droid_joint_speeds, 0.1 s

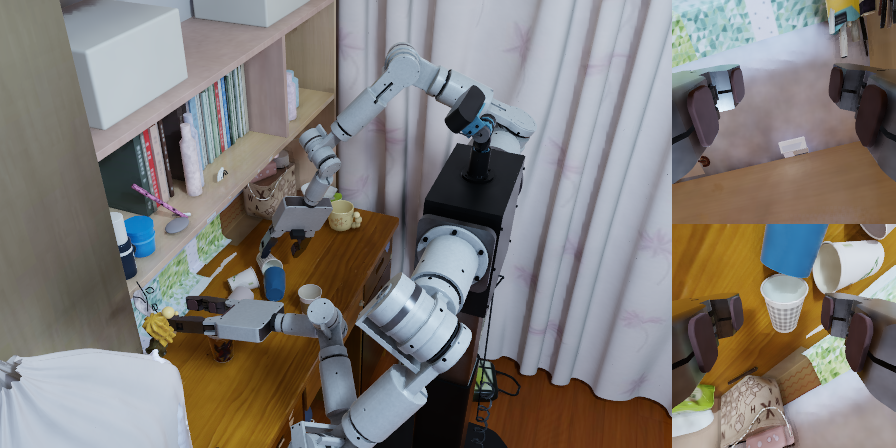R joints 25 105 103 72 -50 27 -72, 628 -198 112, 47 -12 -88, 70 66 28, 96. L joints 56 71 139 107 30 -69 -47, 698 251 202, 99 8 -15, -4 96 27, 101. Torso joints 290. Base. Camera -193 1272 1369, 32 -76 -56, -92 -39 0

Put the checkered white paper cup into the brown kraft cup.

[-0.13, 0.01, -0.05, -0.12, -0.01, -0.02, 0.00, 0.05, 0.01, 0.00, 0.00, -0.01, 0.00, 0.00, 0.00, 0.01, 0.000, 0.000, 0.000, 0.00]
